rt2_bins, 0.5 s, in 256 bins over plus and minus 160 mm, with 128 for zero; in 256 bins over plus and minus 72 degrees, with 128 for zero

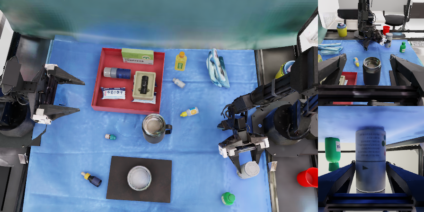R -145 -323 58, -84 -23 -49, 26 -97 1, 46. L -9 185 301, -3 -100 -6, -100 3 -1, 69. Camera -272 -29 942, 35 0 -94, 3 -100 1

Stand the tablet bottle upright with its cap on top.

0 127 129 128 128 129 128 255 128 128 128 128 128 128 2
